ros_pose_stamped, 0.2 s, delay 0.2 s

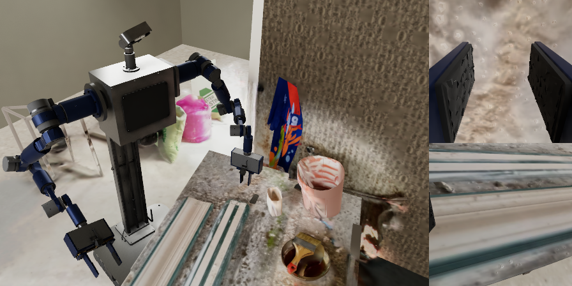R 436 -396 169, 91 0 -42, 12 -96 25, 86. L 328 411 49, 0 -1 -100, -94 -34 0, 34. Base. Head 25 50. Camera 1334 -674 1290, -62 54 -56, 66 75 0
right_pose: {position: {x: 0.4365, y: -0.3964, z: 0.1691}, orientation: {x: 0.834, y: 0.119, z: 0.534, w: 0.074}}
right_gripper: {position: 0.0860}
left_pose: {position: {x: 0.3278, y: 0.4111, z: 0.0493}, orientation: {x: 0.819, y: -0.573, z: 0.002, w: 0.002}}
left_gripper: {position: 0.0339}
base: {forward: 0.0000, left: 0.0000, turn_left: 0.000}
head: {pan: 0.435, tilt: 0.872}

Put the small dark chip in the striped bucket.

left_pose: {position: {x: 0.2814, y: 0.4259, z: 0.0492}, orientation: {x: 0.814, y: -0.580, z: 0.005, w: 0.004}}
left_gripper: {position: 0.0320}
